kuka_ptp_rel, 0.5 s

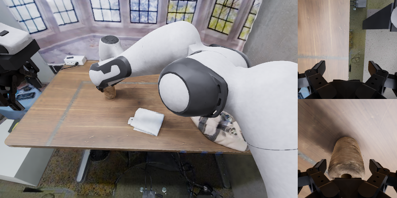R joints 30 55 12 -72 -8 144 128, 637 272 82, 20 24 -95, -75 66 1, 85. L joints 9 -41 13 -149 10 110 61, 314 391 333, 1 2 -100, -100 1 -1, 85. Camera 27 38 637, 68 0 -73, 1 -100 1

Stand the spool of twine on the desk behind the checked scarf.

R: PTP_REL {A1 0.49, A2 1.49, A3 -0.24, A4 2.59, A5 -0.08, A6 -1.31, A7 -0.13}
R: GRIP(49.6)
